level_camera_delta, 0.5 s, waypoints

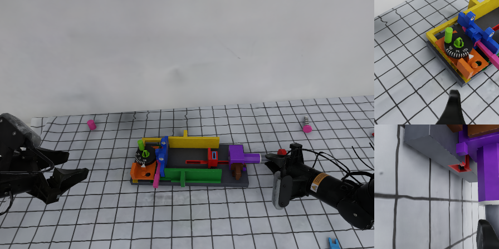R 205 523 357, -48 42 77, -1 -88 47, 16. L -237 371 251, 49 63 61, 78 0 -62, 59. Camera 577, -3 72 69, 100 4 0

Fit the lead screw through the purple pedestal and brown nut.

R503502502499502501484 L500500500500501500501
